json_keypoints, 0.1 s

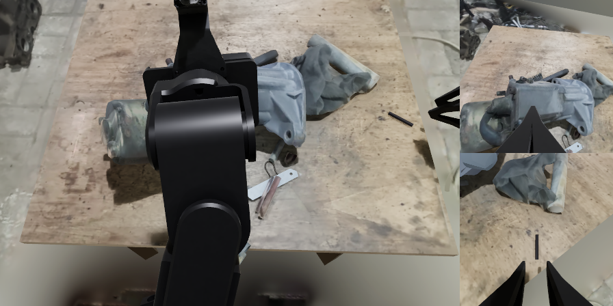R 561 -70 73, 38 57 -73, 83 -56 0, 23. L 504 282 223, 82 10 -57, 13 -99 0, 0. Camera 244 233 548, 44 4 -90, 4 -100 -3
{"right": {"points": [515.5, -137.5, 160.6, 543.0, -57.5, 72.8, 579.1, -81.8, 72.7]}, "left": {"points": [406.3, 269.1, 291.2, 505.5, 271.7, 223.0, 503.0, 291.5, 223.0]}}

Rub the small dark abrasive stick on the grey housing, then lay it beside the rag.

{"done": true}
